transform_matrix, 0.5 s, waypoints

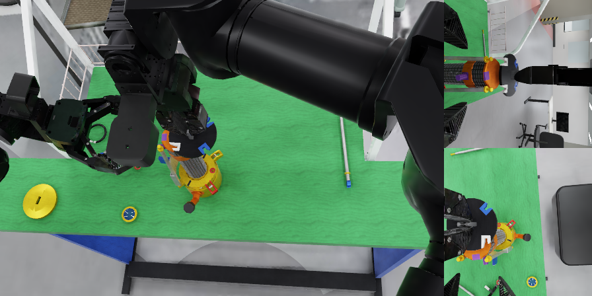R 439 -19 277, 1 -1 -100, 4 100 -1, 6. L 442 61 223, -5 -97 -25, -100 5 0, 75. Camera 160 -200 874, 38 19 -91, 10 -98 -16
right matrix: -0.999 0.037 0.007 0.439 0.037 0.999 -0.010 -0.019 -0.007 -0.010 -1.000 0.277; gripper: 0.006
left matrix: -0.008 -0.999 -0.047 0.442 -0.254 0.047 -0.966 0.061 0.967 0.004 -0.254 0.223; gripper: 0.075

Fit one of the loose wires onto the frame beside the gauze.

right matrix: -0.999 0.035 0.007 0.439 0.035 0.999 -0.010 -0.019 -0.008 -0.009 -1.000 0.277; gripper: 0.000
left matrix: -0.010 -0.999 -0.045 0.442 -0.252 0.046 -0.967 0.036 0.968 0.002 -0.252 0.217; gripper: 0.065
